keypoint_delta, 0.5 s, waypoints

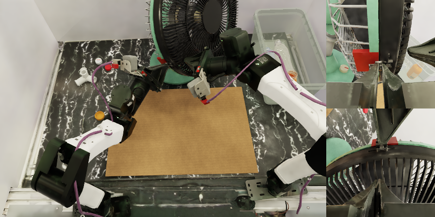R 46 641 540, -85 45 27, -41 -89 19, 0. L -33 662 541, 51 -24 83, 70 -44 -56, 3. Camera 942, -4 86 50, 100 5 0

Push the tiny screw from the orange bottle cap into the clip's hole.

R500501501500499501500499502 L500501498496502503502498498
